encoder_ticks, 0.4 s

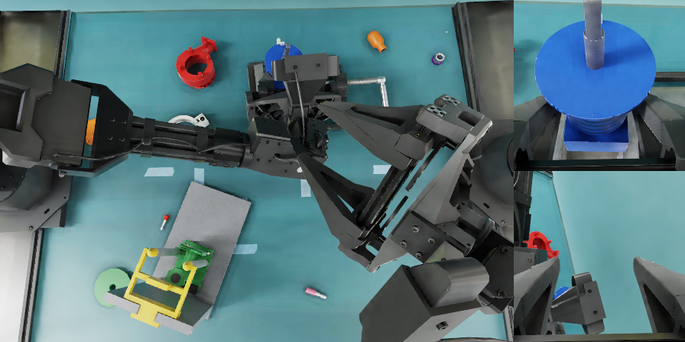R joints 33 -6 11 -75 77 37, -43 -49 375, 65 71 -26, 58 -24 78, 53. L joints -2 45 -22 61 87 -111, 168 -36 101, 87 13 -48, 11 -99 -6, 48. Camera -142 2 673, 23 2 -97, -1 -100 -2
2429,1974,2173,1196,2924,2464,53,2029,2562,1796,2738,3037,780,48

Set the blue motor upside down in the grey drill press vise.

2429,1974,2173,1196,2924,2464,54,2028,2542,1849,2742,2997,719,36
